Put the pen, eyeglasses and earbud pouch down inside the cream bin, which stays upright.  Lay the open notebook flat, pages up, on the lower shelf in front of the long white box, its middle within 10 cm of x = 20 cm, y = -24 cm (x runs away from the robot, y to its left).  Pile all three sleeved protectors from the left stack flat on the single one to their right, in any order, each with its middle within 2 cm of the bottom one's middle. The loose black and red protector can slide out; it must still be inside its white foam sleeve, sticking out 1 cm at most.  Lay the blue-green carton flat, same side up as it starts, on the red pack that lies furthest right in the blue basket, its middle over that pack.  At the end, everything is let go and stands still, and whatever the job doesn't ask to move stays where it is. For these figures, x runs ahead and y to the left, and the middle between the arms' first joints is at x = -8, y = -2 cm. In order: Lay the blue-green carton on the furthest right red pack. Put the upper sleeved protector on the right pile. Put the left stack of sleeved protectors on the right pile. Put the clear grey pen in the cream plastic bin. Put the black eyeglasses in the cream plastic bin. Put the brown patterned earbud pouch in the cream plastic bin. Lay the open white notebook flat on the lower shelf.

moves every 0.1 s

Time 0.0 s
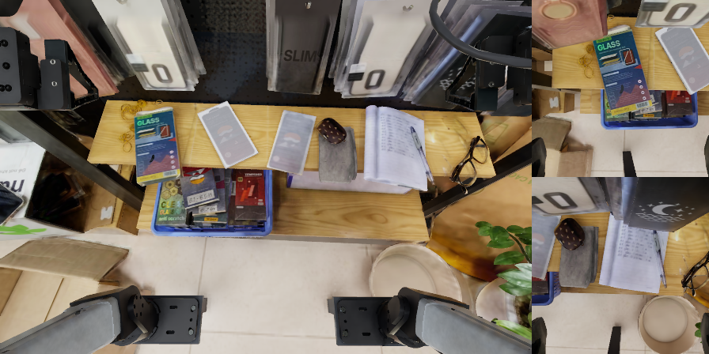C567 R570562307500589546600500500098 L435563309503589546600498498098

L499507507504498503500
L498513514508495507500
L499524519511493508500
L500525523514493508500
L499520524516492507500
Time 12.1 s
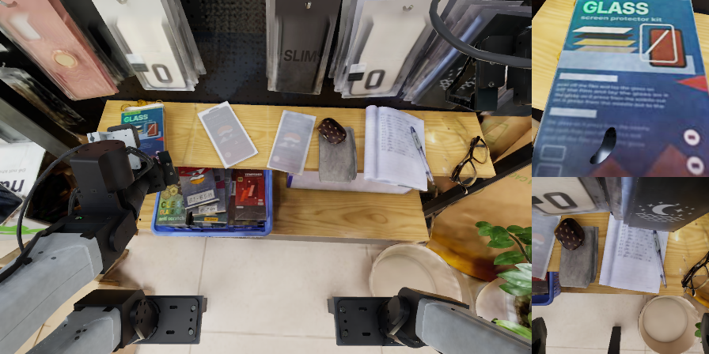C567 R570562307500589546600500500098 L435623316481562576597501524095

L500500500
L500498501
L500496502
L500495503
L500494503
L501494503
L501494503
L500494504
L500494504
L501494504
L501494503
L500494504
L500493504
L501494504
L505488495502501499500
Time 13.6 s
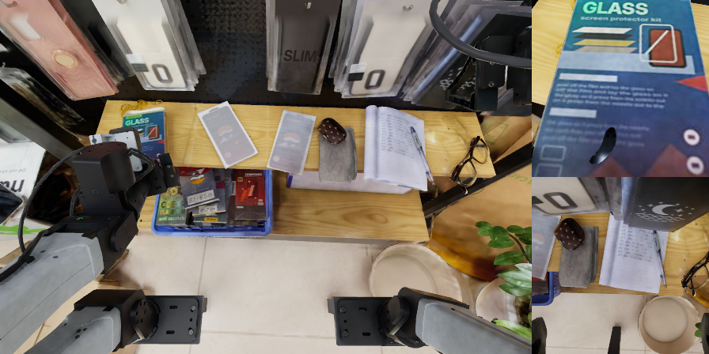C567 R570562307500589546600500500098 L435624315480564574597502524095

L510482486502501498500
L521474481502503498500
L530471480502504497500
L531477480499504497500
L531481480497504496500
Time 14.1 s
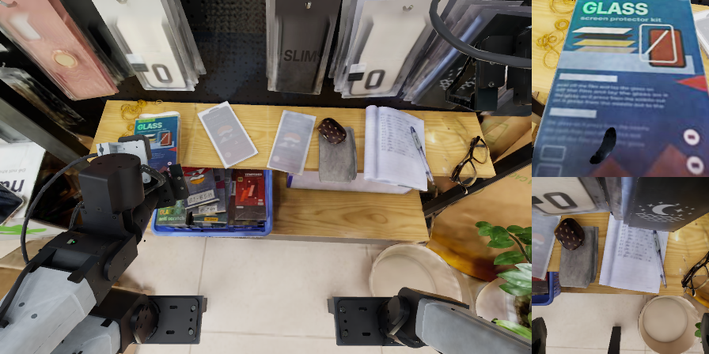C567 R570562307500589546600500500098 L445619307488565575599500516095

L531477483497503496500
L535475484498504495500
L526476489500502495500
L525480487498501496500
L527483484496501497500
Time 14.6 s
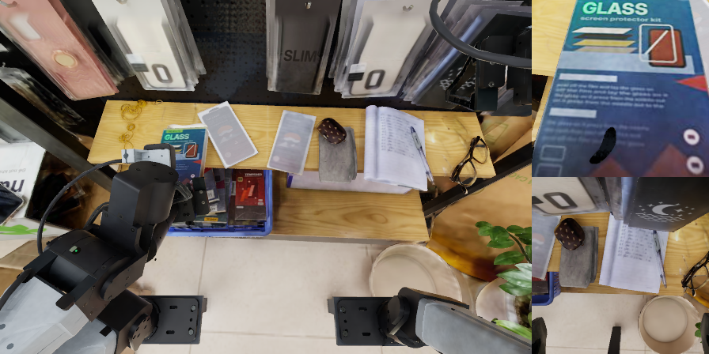C567 R570562307500589546600500500098 L458617300497571571600498506095

L534482482494504497500
L525484487496502497500
L519486482495500497500
L518487475494501498500
L524486469492503498500
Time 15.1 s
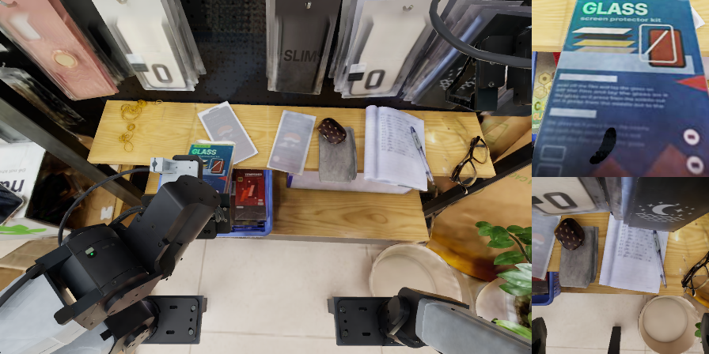C567 R570562307500589546600500500098 L470616291506578563600496496095

L517485477495501498500
L506497476493499499500
L499507473491498501500
L499515466488500503500
L499514470489501503500
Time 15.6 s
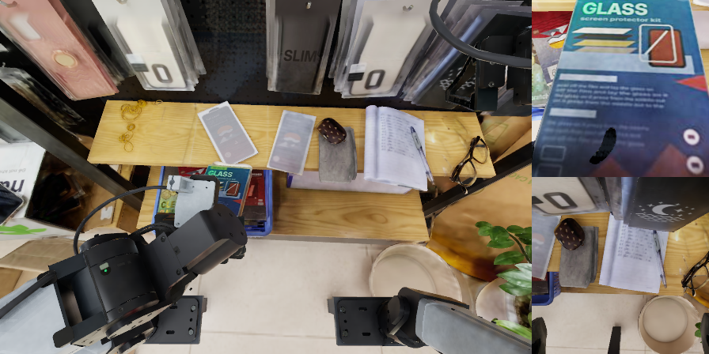C567 R570562307500589546600500500098 L476618280510584554599494491095

L506521481492499501500
L513527492494498500500
L524532498496499498500
L526523502498500495500
L530519512502499494500
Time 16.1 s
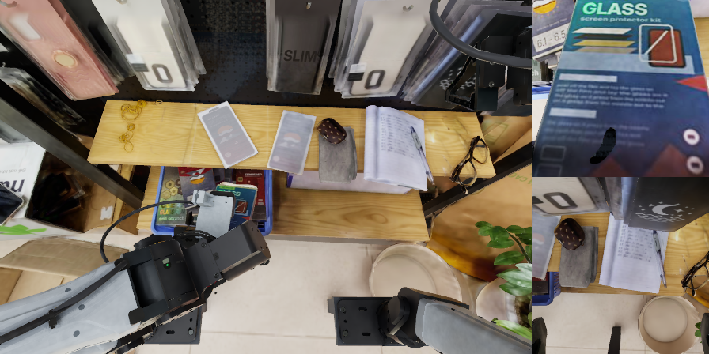C567 R570562307500589546600500500098 L480630277505588546600499492095

L531517520506499495500
L531523526507498498500
L525516524507498498500
L527512527510498497500
L529512531512498497500
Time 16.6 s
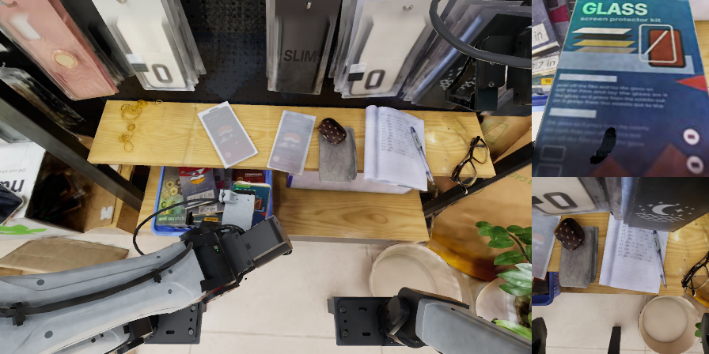C567 R570562307500589546600500500098 L488642282503588548600500493095

L532516534513498498500
L530508532512499497500
L531509532516498495500
L528514531519497495500
L525524529520496497500
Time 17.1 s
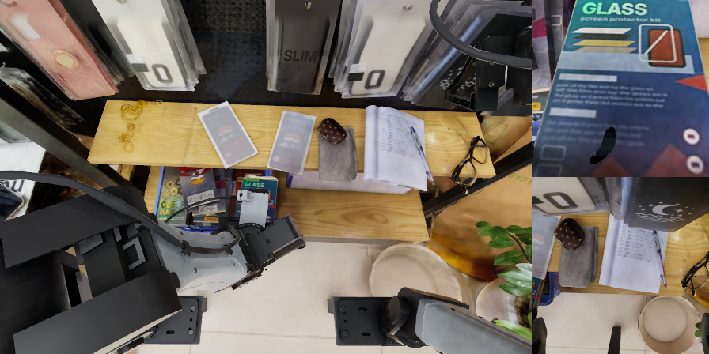C567 R570562307500589546600500500098 L493655290500583556600503495095

L520513523516497496500
L513508522519496495500
L505508522522495494500
L496513517520495497500
L487515518519495499500
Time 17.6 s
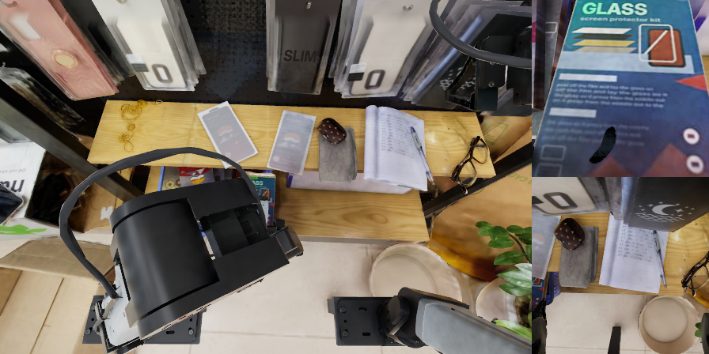C567 R570562307500589546600500500098 L492666294498574567600504499095

L487510525520495498500
L499507537519496495500
L507505544516498494500
L515505542511501493500
L521508537508504493500
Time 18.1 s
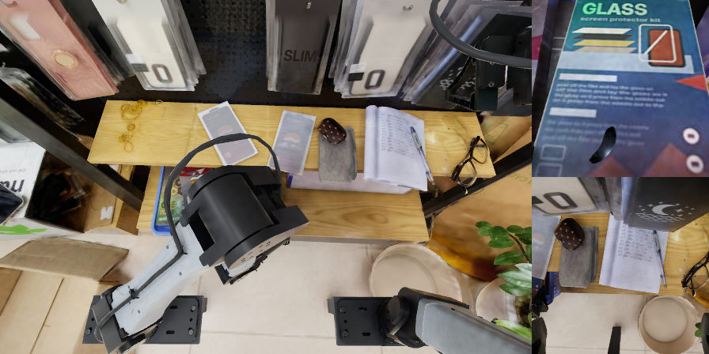C567 R570562307500589546600500500098 L489674304497565576600500504095

L519505522505505495500
L513509512503505498500
L510511508502504499500
L509510507502502499500
L506508506
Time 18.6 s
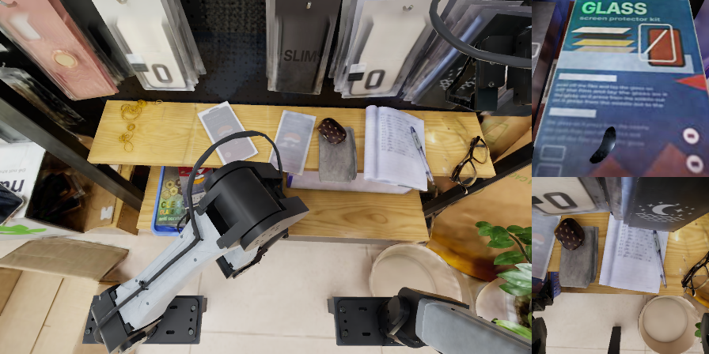C567 R570562307500589546600500500098 L492678308501563578600497501095

L504507504
L499507501
L496506499500500502500
L494506498499499503500
L491506496498499504500
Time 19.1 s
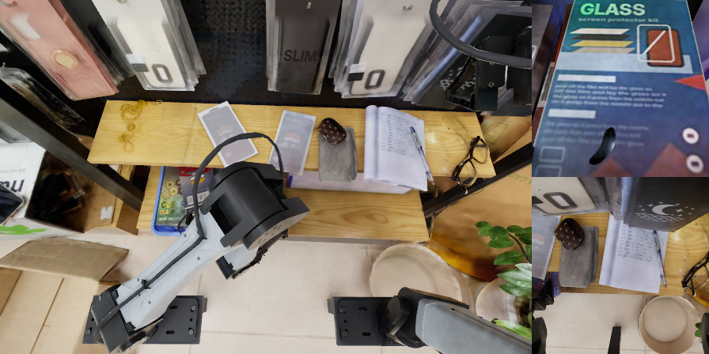C567 R570562307500589546600500500098 L492678308502561579600496500095

L488507495498498505500
L486507494498498506500
L487506494499498506500
L487506494499498506500
L487506494498498506500
L487506495498498505500
L487506495499498505500
L487506494499498506500
L487506494498498506500
L487506494498498506500
L487506495498498506500
L487506495498498505500
L487506494498498505500
L487506494498498506500
L488506495498498506500
L488506495499498505500
L488506495499498505500
L488506495499498505500
L488506495498498505500
L488506495498498505500
L489506495498498505500
L489506495498498505500
L489506495498498505500
L489506495498498505500
L489506495498498505500
L490506495498498505500
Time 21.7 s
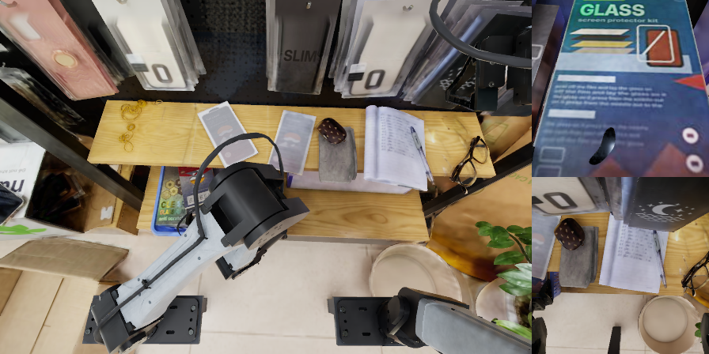C567 R570562307500589546600500500098 L491679308500561579600497502094

L491506495498499505500
L494505496498500504500
L495505496498500503500
L497505496498501502500
L497505496498501502500
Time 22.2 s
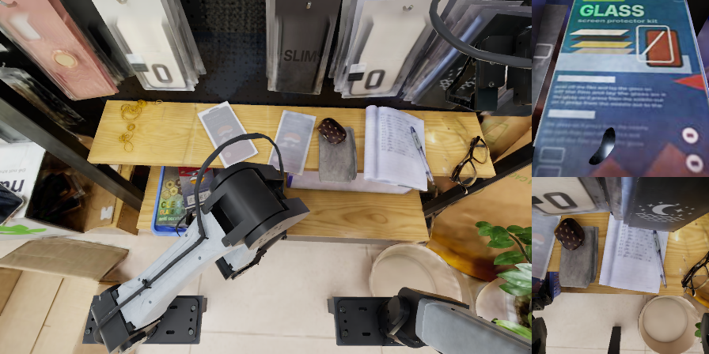C567 R570562307500589546600500500098 L489679308498561580600500503094

L498505496498501502500
L498505496498501502500
L498504496498501502500
L498504496497501501500
L498504496497501501500
L499504496497501501500
L499504496497501501500
L499504496497501501500
L499504496498501501500
L499504496
L499504497
L499504497
L499504496497501501514
L499504496498501501505
L499504497
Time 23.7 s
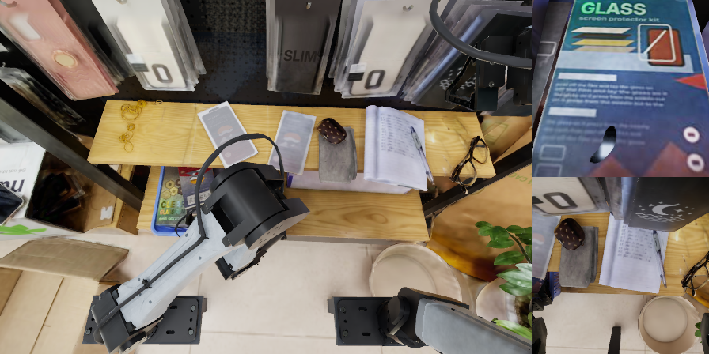C567 R570562307500589546600500500098 L488679308497561579600501503097

L500503498
L501502498
L501502498
L502493492497502501500
L502485485496502502500
L502471481498501502500
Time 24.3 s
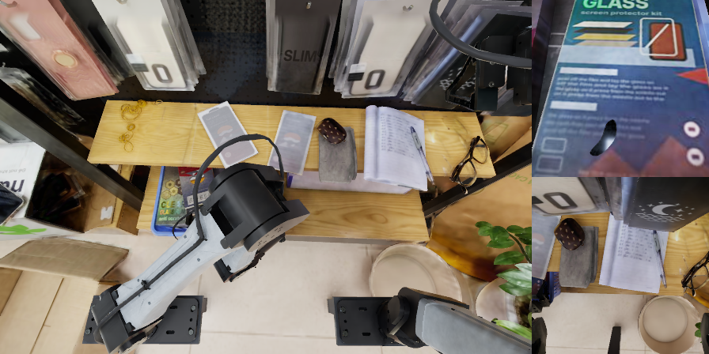C567 R570562307500589546600500500098 L486679305495564577600504503098

L505459482502499501500
L517446503507495497500
L524439522511490495500
L517432524513488496500
L508428519514487498500
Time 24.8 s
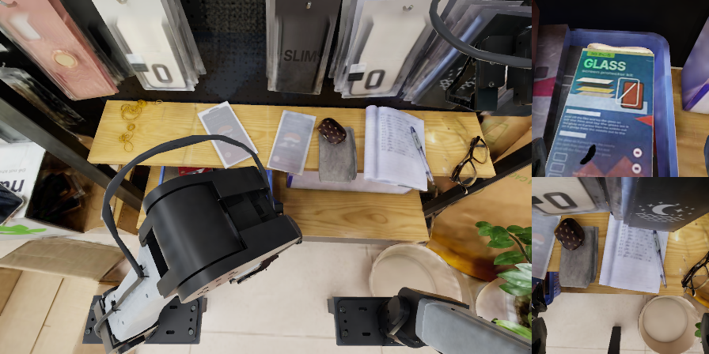C567 R570562307500589546600500500098 L492658306491556582599500511098

L486430501512488501500
L472433488511489503500
L473432495511488502500
L477430507511486500500
L487443525504487499500
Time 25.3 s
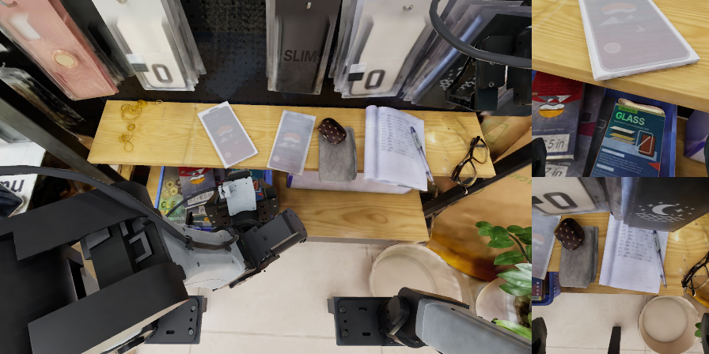C567 R570562307500589546600500500098 L484633306479545587597496526098

L494455536496489499500
L498470533492493500500
L498484533488495502500
L497493533485496504500
L501495527488498503500
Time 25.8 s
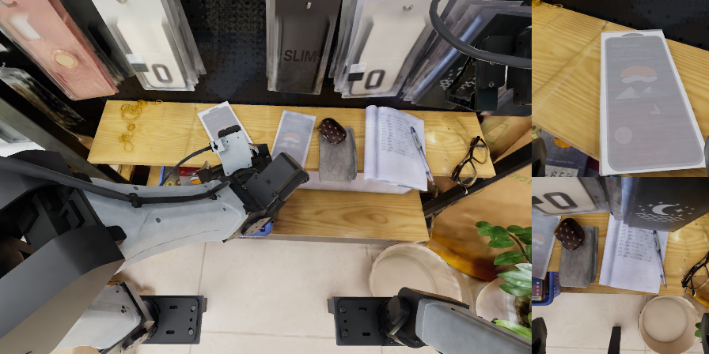C567 R570562307500589546600500500098 L480624321464549579591499542098

L503500526489499502500
L503503521490501501500
L506501520492501499500
L508498522496501497500
L512497520499503496500
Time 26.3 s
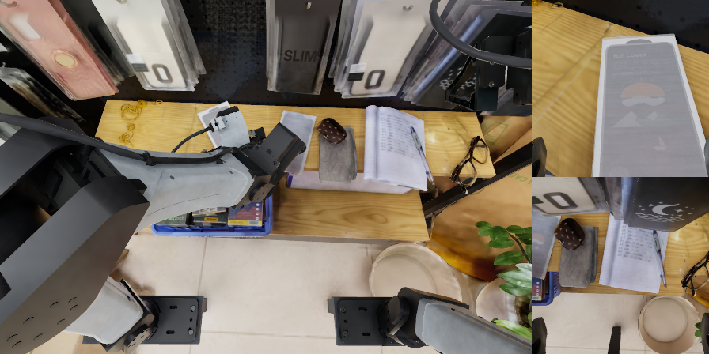C567 R570562307500589546600500500098 L478626328459554573589505546098

L514496520500503495500
L514495519501503494500
L517492521503503493500
L518491520504504492500
L514489516505503494500
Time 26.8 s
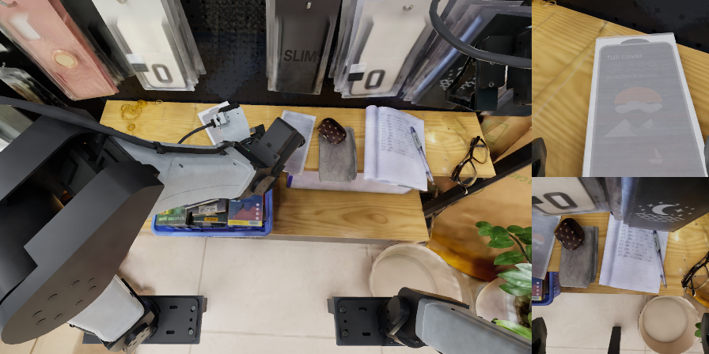C567 R570562307500589546600500500098 L478627331458555572588506546098

L511488512505502495500
L508487509506501497500
L506487508505501497500
L506487508505501497500
L507488507505501497500
L507488507505501497500
L506488507505501497500
L507488507505501497500
L507488507505501497500
L507488507504501497500
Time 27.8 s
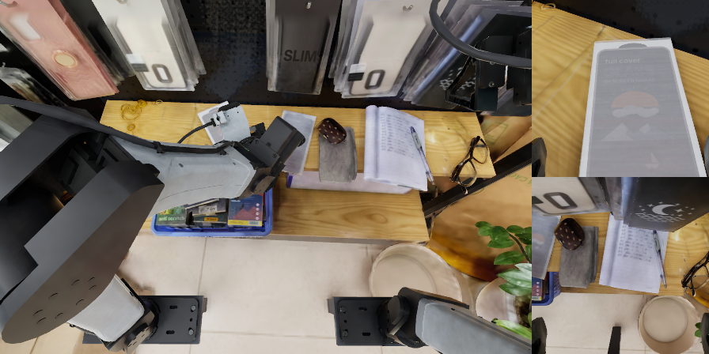C567 R570562307500589546600500500098 L478627331459554573588505547098

L507489507504501497500
L507489507504501497500
L507489507504501497500
L507489507504501497500
L507489507504501497500
L507489507504501497500
L506489506504501498500
L505490506503501498500
L505491505503501498500
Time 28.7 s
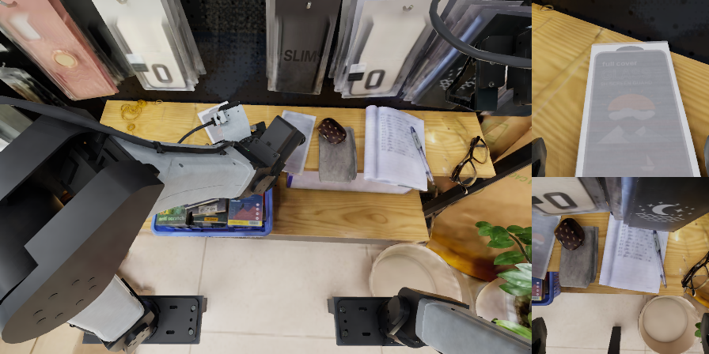C567 R570562307500589546600500500098 L479626332459554574588503547098

L504491505503501498500
L505491504502501498500
L504491504
L504492503
L504492503
L504492503
L504492503
L504492503
L503492503
L503492503
L503493503
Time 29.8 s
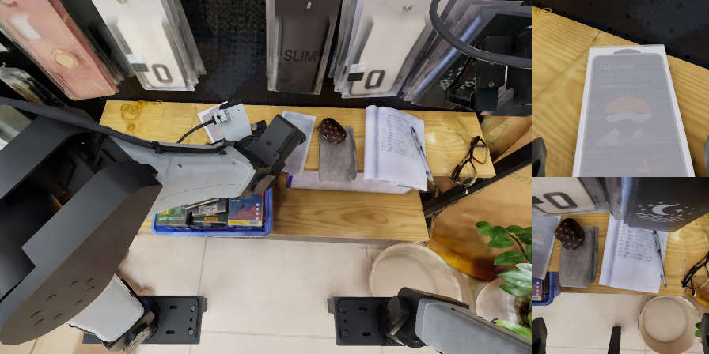C567 R570562307500589546600500500098 L479626332460553574589503546098

L503494502
L502495502
L502495502
L502495502
L502495502
L502495502
L502495502
L502496502
L502497501
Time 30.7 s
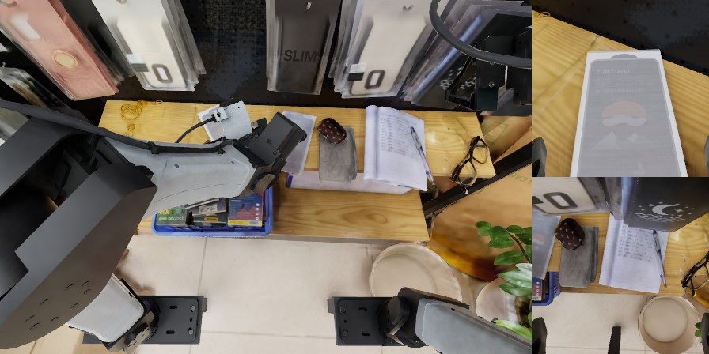C567 R570562307500589546600500500098 L480624333460553575589501546098

hold
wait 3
L500505507501499499500
L500510514503497498500
L498516517502496498500
L495524516501496500500
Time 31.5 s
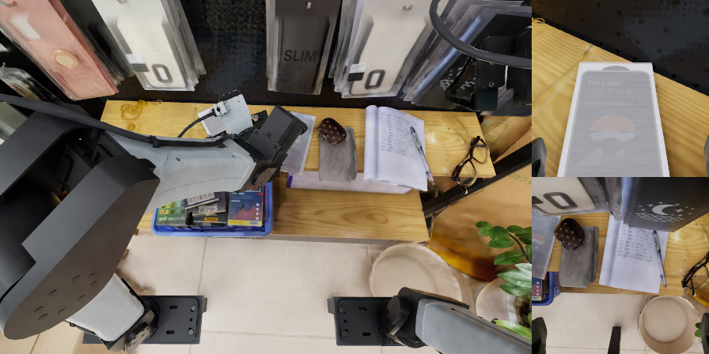C567 R570562307500589546600500500098 L480623337460551576588497548098

L493529511499497501500
L494528507499497501500
L495525504498498502500
L495524502498499502500
L496521501498499502500
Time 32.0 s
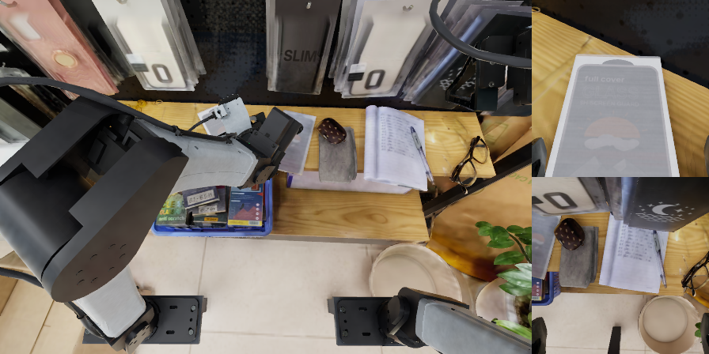C567 R570562307500589546600500500098 L479629339458551575587497550098

L494520499497499503500
L493521496495499504500
L491522494494499505500
L491522494494499505500
L492520492494499505500
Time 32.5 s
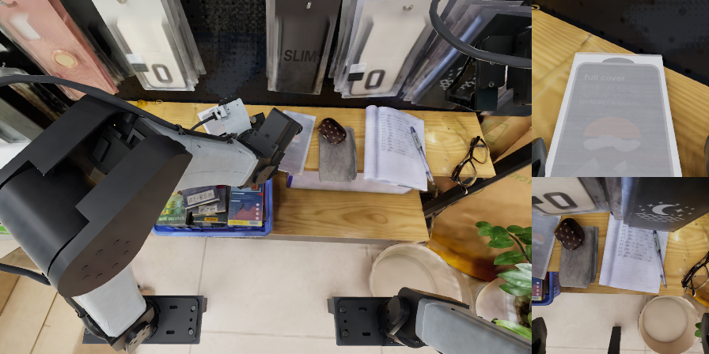C567 R570562307500589546600500500098 L479630339458552575587498550098

L492518490494500505500
L492518490494500505500
L492518490494500505500
L492518490494500505500
L492518490494500505500
L492518491494500505500
L492518491494500505500
L492516491495500504500
L493514492496500504500
L494513493496500503500
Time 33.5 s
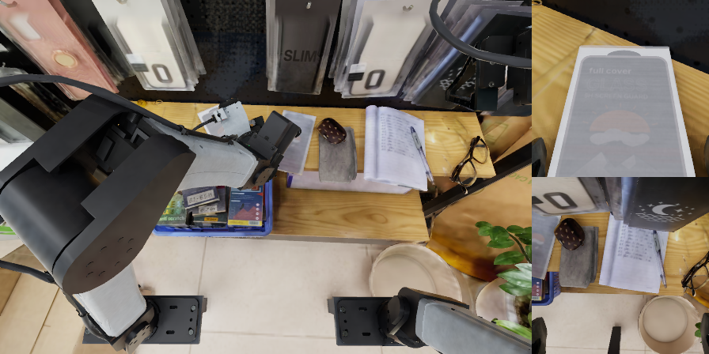C567 R570562307500589546600500500098 L478631338457552574587500550098

L495511494496500503500
L495511495496500503500
L495511495497499503500
L495511495497500503500
L496511495497500502500
L496511495497500502500
L496511495497499502500
L495510495497499502500
L496510495497500502500
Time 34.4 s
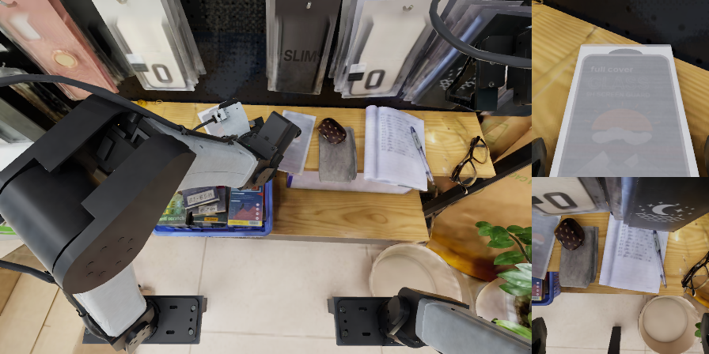C567 R570562307500589546600500500098 L478631338457553573587501550098

L496510496497500502500
L496510496497499502500
L496510496497499502500
L496510496497500502500
L496510496498500502500
L497510496
L497510496
L496509496
L496510497
L496510496
L495514494497499502500
L493517493496499503500
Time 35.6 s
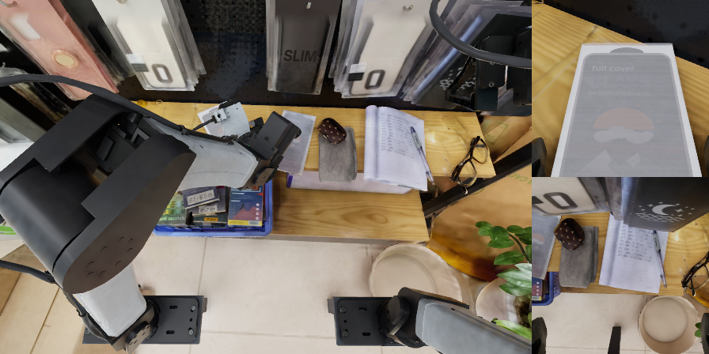C567 R570562307500589546600500500098 L477632338457553573587502550098

L492519492496499503500
L493518492496499503500
L493515493497499502500
L493515493497499502500
L493515493497499502500
L494515493497499502500
L496510495498499501500
L498505498499500501500
L498505498
L498505498
L498505498
L498505498
L498505498
L498505498
L498505498
L498505498
L498505498
L498505498
L498505498
L498505498
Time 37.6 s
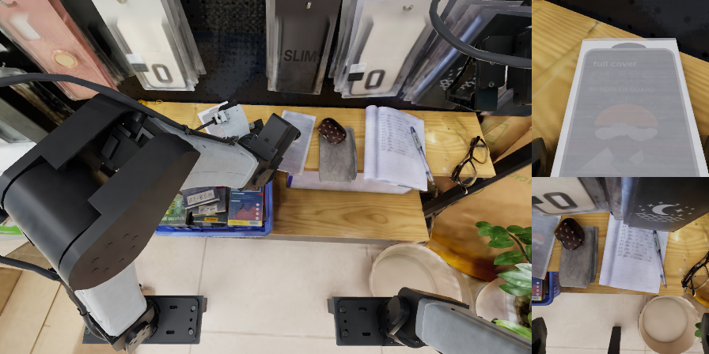C567 R570562307500589546600500500098 L477633337456553573586503550098

L498505498
L498505497
L498504497
L498504497
L498504497
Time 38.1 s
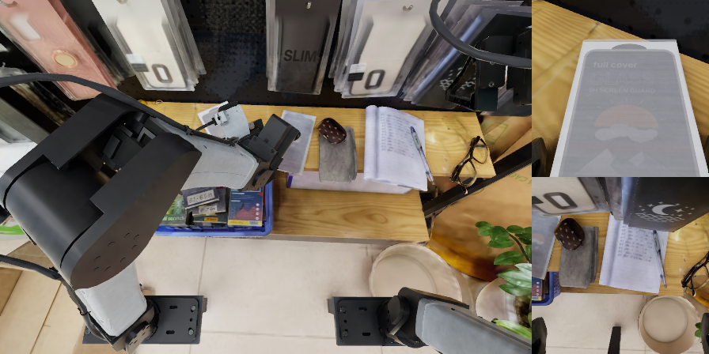C567 R570562307500589546600500500098 L477633338456552573586502550098

L498504497497500501495
L498504497497500501495
L498504497498500501492
L499504497498500501492
L499504497498500501492
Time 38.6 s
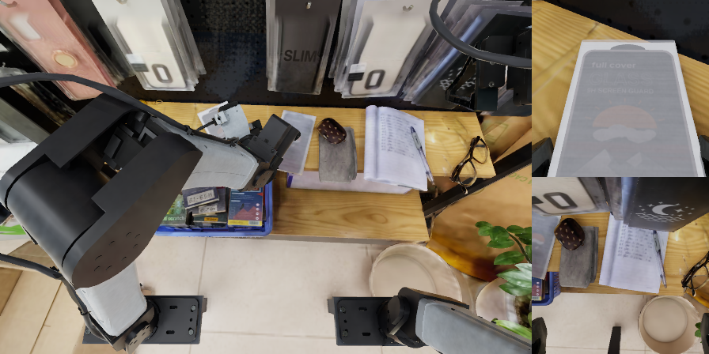C567 R570562307500589546600500500098 L477633338456552573586501550087

L498503497497500501492
L498503497497500501492
L498503497497500501495
L498503497497500501495
L501491496498500500506
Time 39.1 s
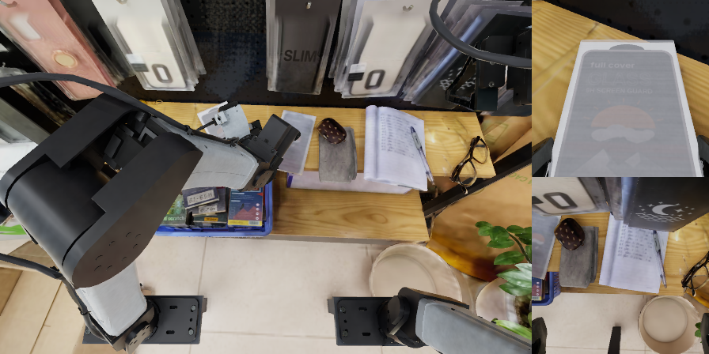C567 R570562307500589546600500500098 L477633338456552573586501550086

L503479496498501499500
L507468493498503500500
L511459491499505500500
L526456491501512496500
L540457491502518493500
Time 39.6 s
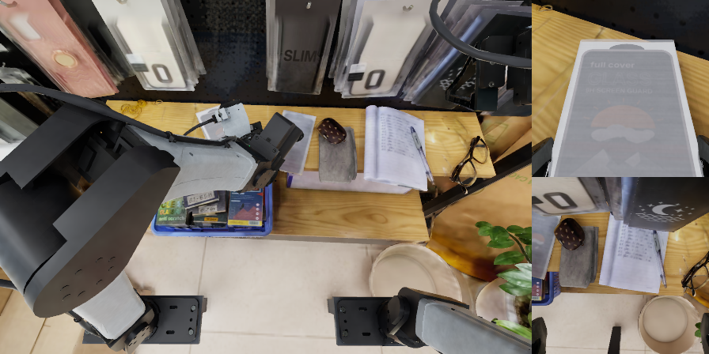C567 R570562307500589546600500500098 L479627334458554573589507545086

L547462493504523492500
L549467496505524492500
L550471500506525491500
L553469503507526490500
L554468504508526489500
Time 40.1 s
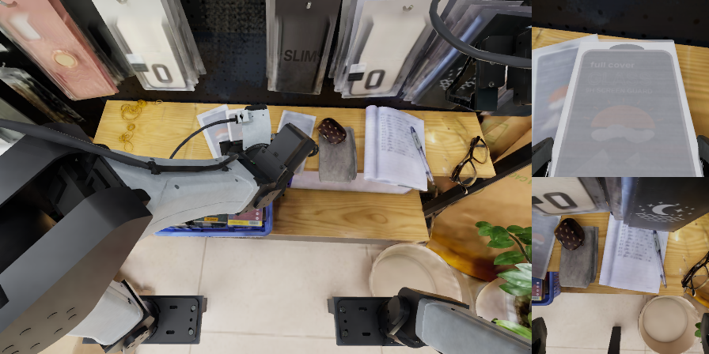C567 R570562307500589546600500500098 L492625329480557580598508518086

L556467504509527489500
L556473505508527489500
L556478504507527490500
L555482505506526490500
L553488505505526491500
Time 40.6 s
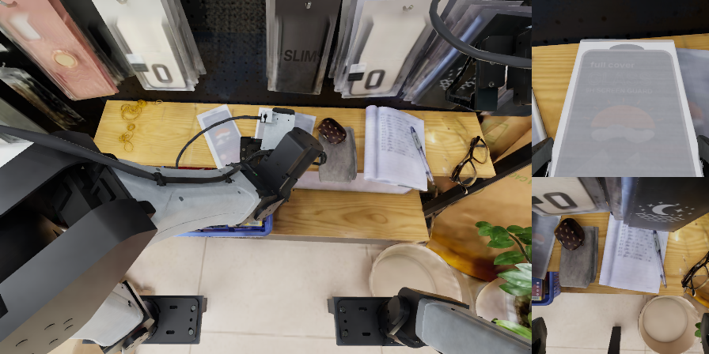C567 R570562307500589546600500500098 L506625329505558581599506489086

L545495509505522491500
L538498514505518491500
L530498515506513491500
L525495516507509490500
L520490513506507490500
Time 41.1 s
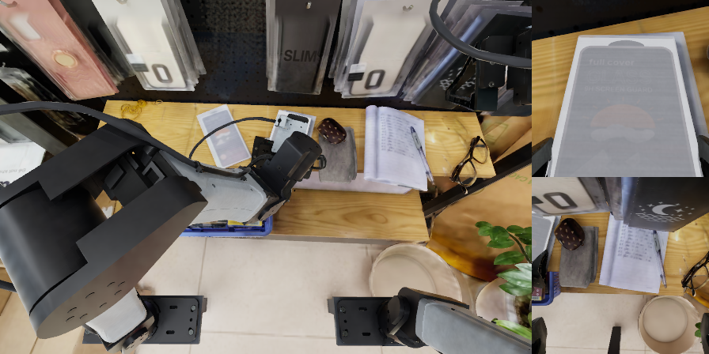C567 R570562307500589546600500500098 L513632331518557580597505475086

L517492510505506491500
L514495507504505493500
L513496505503504494500
L511498503502504495500
L509501502501504496500
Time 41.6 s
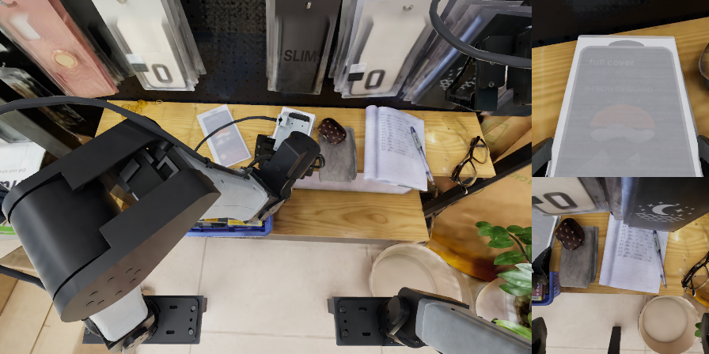C567 R570562307500589546600500500098 L515632333521554581596502474086

L508502502501504496500
L507498501501502497500
L505494501501501499500
L504494500
L505494500
L505494500
L504494501
L504494501
L504494500
L505494500
L505494500
L504494501
L504494501
L505494500
L505494500
L505494500
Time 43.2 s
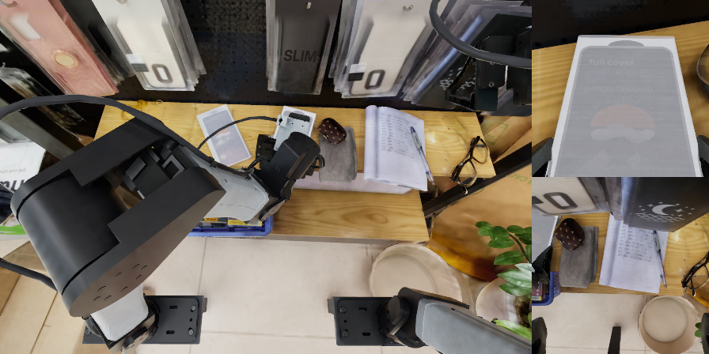C567 R570562307500589546600500500098 L516632333522553582596501474086

L504494501500501499514
L504494501500501499513
L505494500500501499509
L507493500
L507492501501502498500
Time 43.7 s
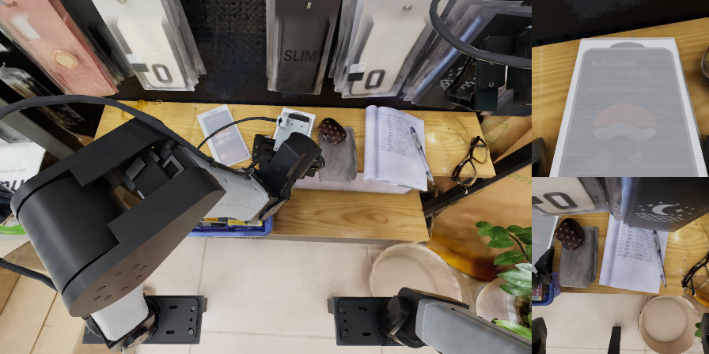C567 R570562307500589546600500500098 L515633333521554582597502474097

L506492502
L503486492499501498500
L500479482498501499500
L494470475499499499500
L490462472501497499500
L481462484503489497500
L472465497505481495500
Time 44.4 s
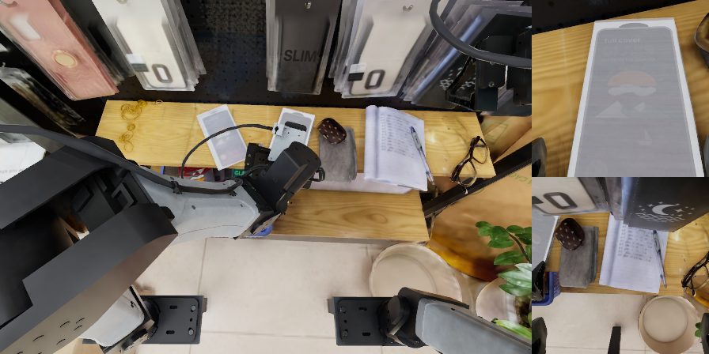C567 R570562307500589546600500500098 L510629324515558580597507477097

L462472506506475494500
L456477508506472494500
L468477508506478494500
L469472512508477492500
L470469514509476491500
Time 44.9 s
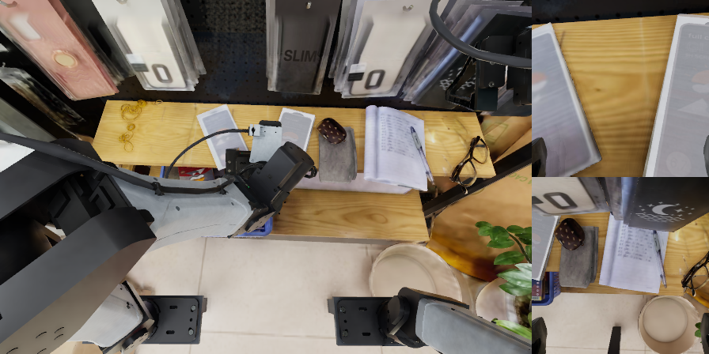C567 R570562307500589546600500500098 L496629325492558581599510502097

L466471516509474491500
L464473517509473492500
L478472515509480492500
L482478514509483494500
L484483512507485495500
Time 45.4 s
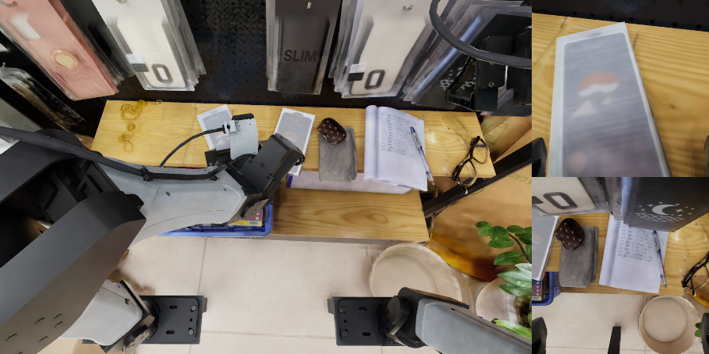C567 R570562307500589546600500500098 L483628327473556578596510526097

L484486513507486495500
L485488513506488496500
L488488513506490496500
L492487513507491496500
L495485513507493496500
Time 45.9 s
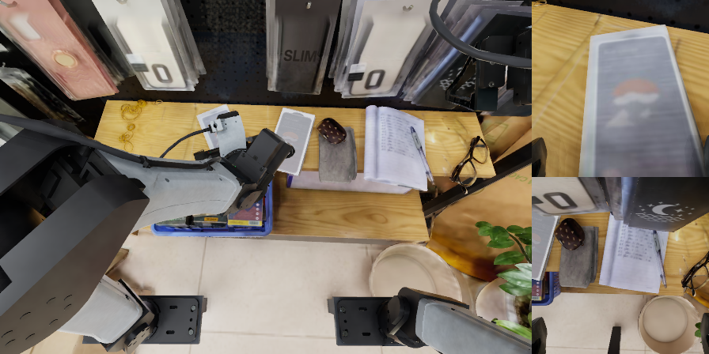C567 R570562307500589546600500500098 L476629328464556575592510537097

L498486513507495495500
L498486514507496495500
L503484514508498493500
L509483513508499492500
L512483511508500492500
